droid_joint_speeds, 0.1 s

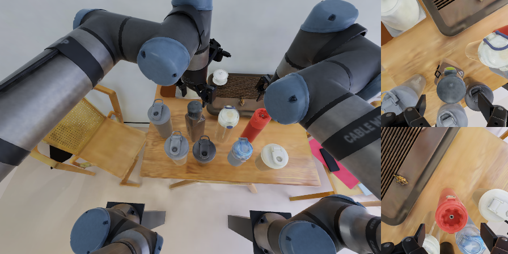R joints -62 -76 -111 -83 90 87, 402 -238 262, 0 0 -100, -86 -51 0, 85. L joints -109 -88 -96 -86 90 12, 410 19 294, 0 0 -100, -53 -85 0, 81. Camera 71 -2 752, 45 6 -89, 6 -100 -3

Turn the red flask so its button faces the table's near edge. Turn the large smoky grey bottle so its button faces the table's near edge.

[-0.02, -0.04, -0.18, 0.22, 0.00, -0.02, 0.03, -0.01, -0.01, -0.19, 0.21, 0.00, -0.03, 0.08]
